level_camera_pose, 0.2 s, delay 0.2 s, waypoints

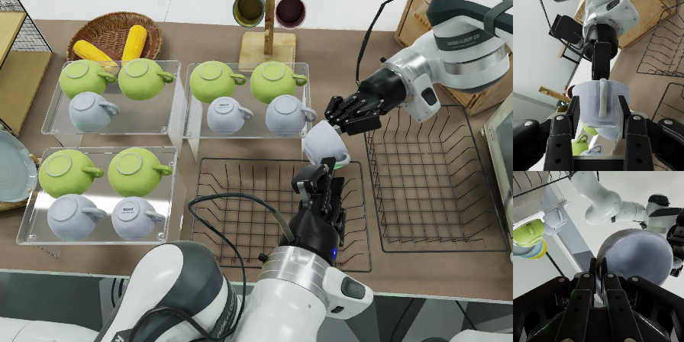R 101 581 388, -81 11 -57, 45 -51 -73, 7. L 100 527 279, 34 25 90, 41 83 -39, 39. Camera 855, -3 88 48, 100 3 0
R525645347419511443545449427007 L525632320534525590541583461039

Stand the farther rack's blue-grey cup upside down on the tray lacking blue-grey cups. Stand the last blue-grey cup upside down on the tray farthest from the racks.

R525645347419511443545449427000 L529634325535524590540584462038
